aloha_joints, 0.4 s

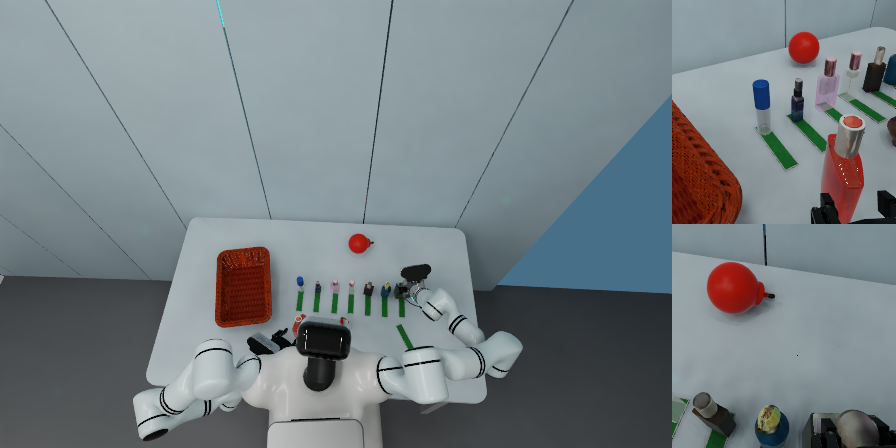R joints 15 74 -128 -101 31 44 39, 390 -295 113, 55 10 -83, 19 -98 0, 33. L joints 22 -91 161 103 84 -28 -100, 202 121 83, 69 -40 -60, -51 -86 0, 45. Camera -183 -34 1470, 52 0 -85, 2 -100 1
[0.385, -1.581, 2.818, 1.792, 1.458, -0.485, -1.751, 0.72, 0.260, 1.298, -2.226, -1.760, 0.543, 0.769, 0.685, 0.53]

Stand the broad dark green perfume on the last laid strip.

[0.385, -1.581, 2.818, 1.792, 1.458, -0.485, -1.751, 0.73, 0.260, 1.295, -2.224, -1.765, 0.546, 0.773, 0.685, 0.75]
